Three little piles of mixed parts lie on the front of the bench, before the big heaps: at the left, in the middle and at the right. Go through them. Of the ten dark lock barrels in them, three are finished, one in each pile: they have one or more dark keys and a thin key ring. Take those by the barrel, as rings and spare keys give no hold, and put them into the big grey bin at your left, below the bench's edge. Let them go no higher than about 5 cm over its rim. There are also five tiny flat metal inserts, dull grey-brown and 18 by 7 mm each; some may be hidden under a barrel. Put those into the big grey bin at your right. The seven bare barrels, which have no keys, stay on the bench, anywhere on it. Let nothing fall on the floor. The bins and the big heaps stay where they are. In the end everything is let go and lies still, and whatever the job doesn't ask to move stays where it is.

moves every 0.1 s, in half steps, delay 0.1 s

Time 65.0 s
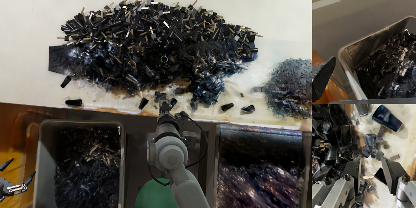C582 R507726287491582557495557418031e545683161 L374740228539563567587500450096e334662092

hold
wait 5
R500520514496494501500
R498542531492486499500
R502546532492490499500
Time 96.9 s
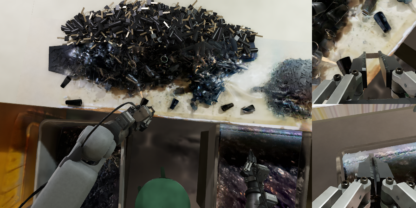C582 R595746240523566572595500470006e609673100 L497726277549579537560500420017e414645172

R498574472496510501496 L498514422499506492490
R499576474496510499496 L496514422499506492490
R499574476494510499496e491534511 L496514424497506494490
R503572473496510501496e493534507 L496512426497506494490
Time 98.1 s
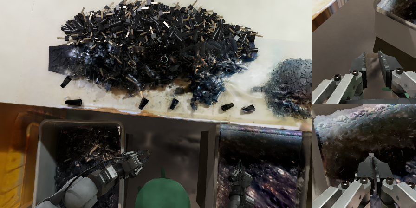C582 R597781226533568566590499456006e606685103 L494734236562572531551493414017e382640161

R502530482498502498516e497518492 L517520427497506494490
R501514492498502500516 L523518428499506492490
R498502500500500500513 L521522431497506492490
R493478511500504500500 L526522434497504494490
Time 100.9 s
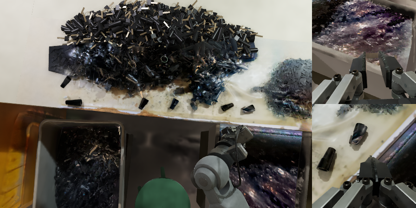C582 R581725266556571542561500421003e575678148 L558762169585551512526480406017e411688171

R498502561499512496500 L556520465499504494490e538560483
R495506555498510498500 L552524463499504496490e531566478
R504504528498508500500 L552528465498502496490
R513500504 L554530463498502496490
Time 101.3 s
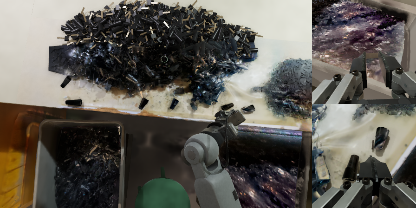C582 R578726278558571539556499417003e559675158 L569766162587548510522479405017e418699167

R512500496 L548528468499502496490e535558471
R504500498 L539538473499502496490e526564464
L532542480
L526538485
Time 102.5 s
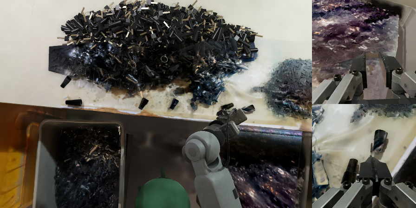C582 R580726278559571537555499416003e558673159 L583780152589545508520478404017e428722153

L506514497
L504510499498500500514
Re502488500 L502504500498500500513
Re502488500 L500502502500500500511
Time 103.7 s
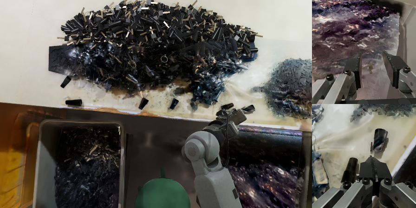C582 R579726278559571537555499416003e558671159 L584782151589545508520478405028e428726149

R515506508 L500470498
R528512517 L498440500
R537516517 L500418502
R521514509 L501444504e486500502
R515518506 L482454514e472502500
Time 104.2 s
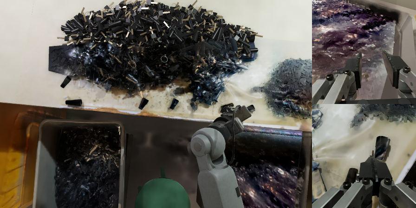C582 R584728281559571538555499416003e555672160 L584773151589545508520478404028e426724151

R513524508 L461456529498498502500
R517528506 L456446538500496502500
R514524502 L455452540500496502509
R506520501 L445470541500496502509
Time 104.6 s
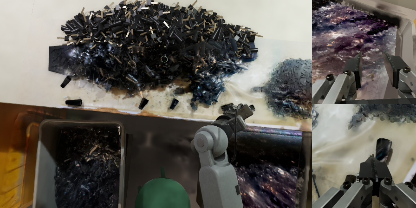C582 R587732283559571538555499416003e552673161 L576764157588547509522477405031e417722153

R502518502 L444480548500496502506
R502516502 L443482544501498504506
R502514500 L443478546501496504505e448488501
R502512500 L445478545e449490496
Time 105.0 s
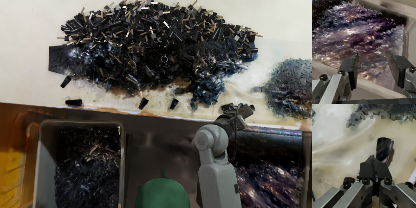C582 R588734284559571538554499416003e551674161 L566761165587549511524477406038e408719154

R500510500500500498505 L445480543500496502506
R500506498500500498505 L443482546501496504505
R498506498498500500505 L445478543
R499504496498500500518 L445480545500496502506
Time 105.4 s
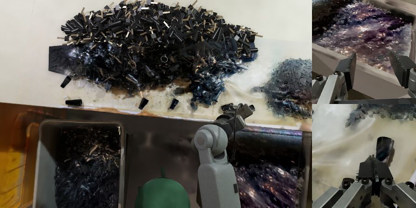C582 R588735284560571538554499416004e550675161 L555758173585550512527477406044e399716154

R499504496500500500518 L441482546501496504505
R499502496500500500512 L443478544501496504500
R501504496 L443478546501496504506
R500504498 L443480546500496502506
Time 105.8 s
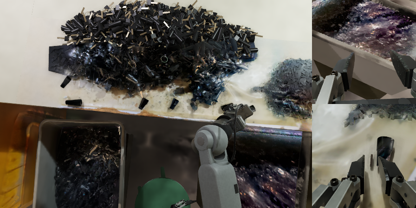C582 R589735283560571538554499416022e551675161 L543755182584553514530477407049e389711154

R500504498 L443480546
R500514498498500500494 L443482546501496504506e458456505
R500522498500500500494 L442480548501496506505e460452505
R498524498500500500495 L443480546
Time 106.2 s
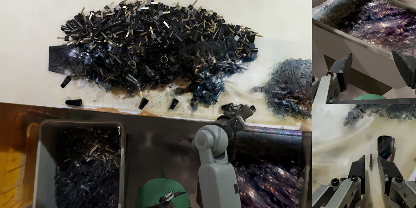C582 R589736283560571537554499416019e551675161 L532752191582554516533477408056e381704154

R498514500 L443484544501496504506
R500504500 L442484548501494504505
L442482548
R498502500500498500485 L442484548501496504506e467458496
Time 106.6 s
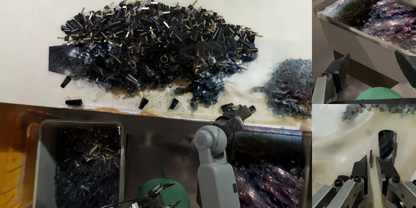C582 R589738283559571537554499416016e550676161 L522749199581556517535478409062e374698153

R500502500500498500485 L438484552501494506505e469454498
R502500500500500500492 L442482548503496506500
L440486548501496504506
L438486548501496504505
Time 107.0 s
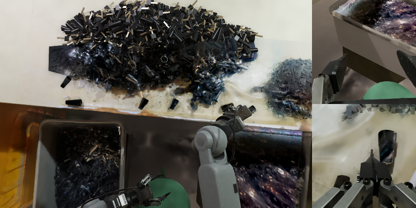C582 R589738283559571537554499416002e551676161 L510746207579558519537479410067e368691152

L438486550501494504500
R496490501 L440482550501494504506e479462495
R496480501 L440482550501496504506e481458496
R500474500 L440484550501496506500
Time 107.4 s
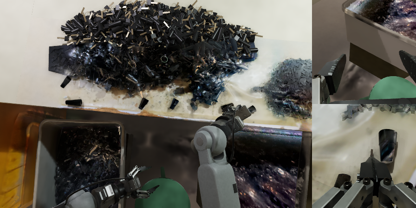C582 R588738283559571537555498416002e551676161 L499743216578560520540478411073e364686150

R502470498 L442486548501494504505
R498472498 L447488541501496504505
R496472499 L454490536
R496478499 L464490531501496504500
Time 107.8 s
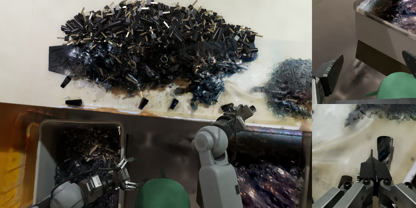C582 R588733282559571537555498416002e553674160 L489741224576562522542479412079e361681149

R500484500 L473496522e494472501
R498482498 L487498510e497470504
R496480497 L493500505
R496478497 L494500503
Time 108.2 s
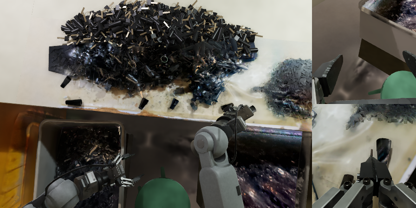C582 R587730282559571537555498416002e554672160 L486740227575563523544480412080e361677149

R496480497 L496498502
R498482498 L496498502
R496482499 Le501482504
R498482496 Le501478504
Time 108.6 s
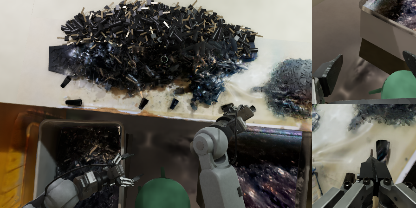C582 R586727281559571538555498416002e555671160 L485740227575563523544480413080e361676149

R500486498
R502492500
R502496500
R502496500
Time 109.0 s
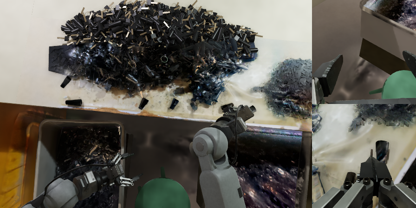C582 R585725281559571538555498416002e556670159 L485740227574563523544480413080e361674150

R502496500
hold
hold
hold
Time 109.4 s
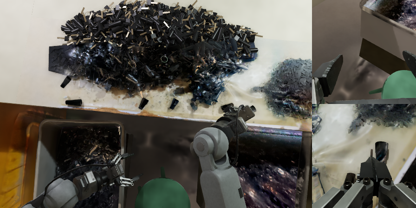C582 R585725281559571538555499416002e557670159 L485740227574563523544480413080e361674150

hold
R506498471
R515498442
R514500440
R501504441
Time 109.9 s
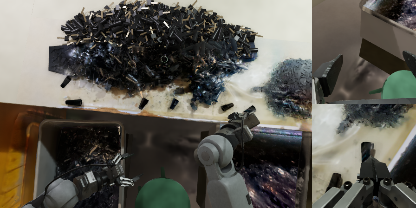C582 R589724273560571537553499415002e567670154 L485740227574563523544480412080e361674150

R502504435498498500499
R508504438
R507512443
R508522438
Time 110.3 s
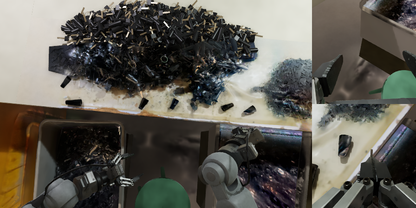C582 R592724261560571536553499415002e580670146 L485740227574563523544480412080e361674150

R510526440498498502499e547490458
R507538447e536490465
R512544452
R510550456498500498499
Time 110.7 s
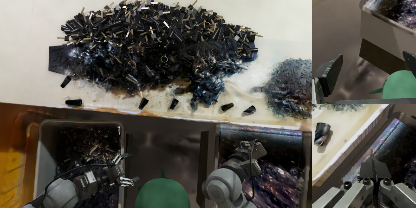C582 R594729249559572537553500415002e589670138 L485740227574563523544480412080e361674150

R508560465
R506566469
R510568470e510506487
R509570475498500500499e505504491
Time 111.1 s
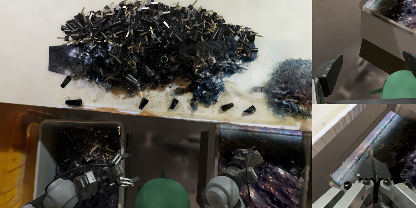C582 R596741243559572536553499415002e592673133 L485740227574563523544480412080e361674150

R509568479
R508566481498502500499
R507570479
R508572483
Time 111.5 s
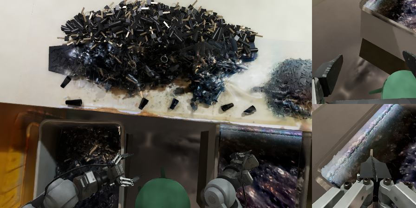C582 R598753239559572535552499415002e593676132 L485740227574563523544480412080e361674150

R508572481
R509570479
R509572479
R508566481496500501499
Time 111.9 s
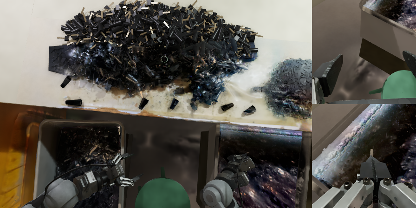C582 R600766236559572536552500414002e593681131 L485740227574563523544480412080e361674150

R509564477
R511566474
R511552476
R515548472
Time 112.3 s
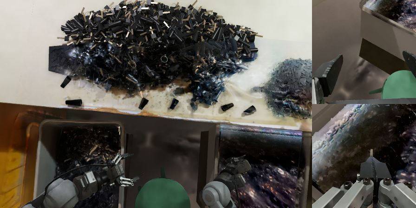C582 R601780231559573534552498415002e592686130 L485740227574563523544480412080e361674150

R517552472
R515542474498502500519
R508518487498502498519
R502502500502500500515
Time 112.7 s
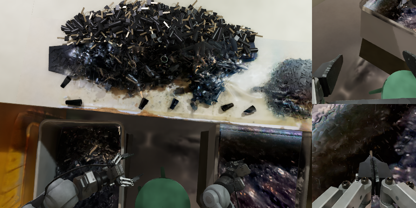C582 R604786227559573534551498414010e593688128 L485740227574563523544480412080e361674150

R498502500500498500505
R498504498
hold
hold
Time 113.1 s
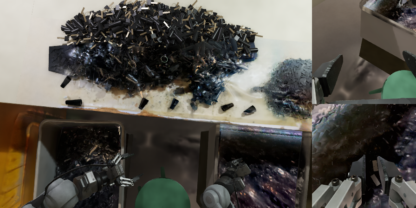C582 R603786227559573534552499414020e593687128 L485740227574563523544480412080e361674150

R500462500500500500508
R500422500500500500508
R499394506502500500532
R495394507502498500528
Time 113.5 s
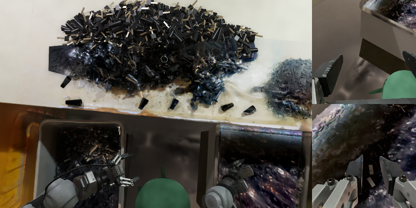C582 R604777226560573533551497414031e595684126 L485740227574563523544480412080e361674150

R493396507502498502540e521470477
R495396507502500502531e519472477
R495438507502500502521
R497476506502498502508
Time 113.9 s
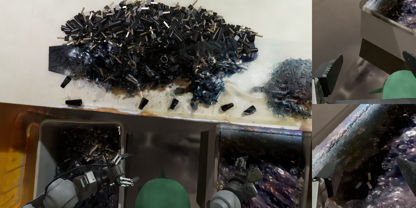C582 R604756227559573534551498414079e599678123 L485740227574563523544480412080e361674150

hold
hold
hold
hold
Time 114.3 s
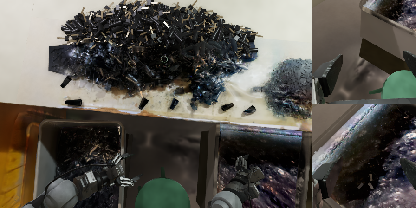C582 R604756227559573534552498414081e599677122 L485740227574563523544480412080e361674150

hold
hold
hold
hold
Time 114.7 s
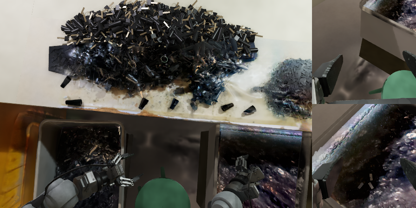C582 R604756227559573534552498414081e599677122 L485740227574563523544480412080e361674150

hold
hold
hold
hold
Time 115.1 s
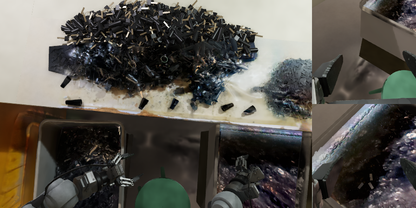C582 R604756227559573534552498414081e600677122 L485740227574563523544480412080e361674150

hold
hold
hold
hold
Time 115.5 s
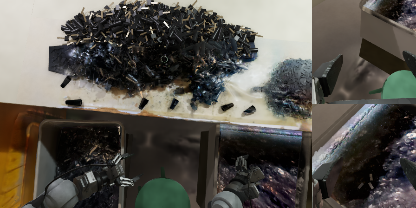C582 R604756227559573534552498414081e600677122 L485740227574563523544480412080e361674150

done
